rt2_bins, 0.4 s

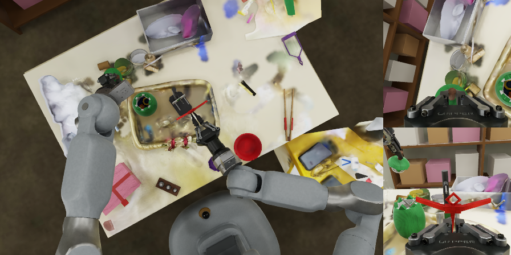R 570 -165 160, 94 9 -34, 7 -100 -6, 6. L 786 -1 238, 49 -20 -85, -87 -19 -46, 13. Camera 469 -108 1263, 5 -3 -100, -47 -88 0

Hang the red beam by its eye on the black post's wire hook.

0 134 133 129 119 125 137 255 128 128 128 128 128 128 255
